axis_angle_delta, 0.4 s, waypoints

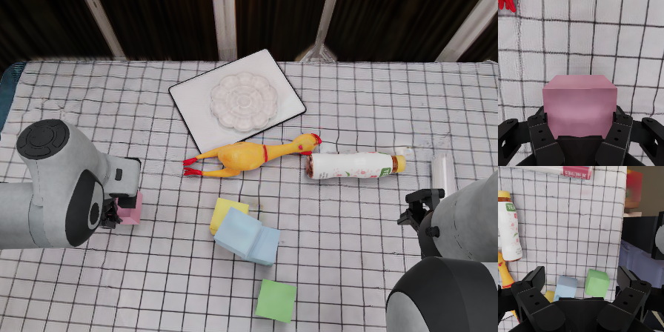R 332 -238 327, 1 0 -100, -100 -4 -1, 85. L 458 278 74, 0 0 -100, -100 -2 0, 61. Camera 250 -5 857, 36 0 -93, 3 -100 1

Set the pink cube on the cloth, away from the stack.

left position: 0.0 -0.1 0.1; rotation: -0.17 -0.01 -0.98 0.3; gripper: 2.1
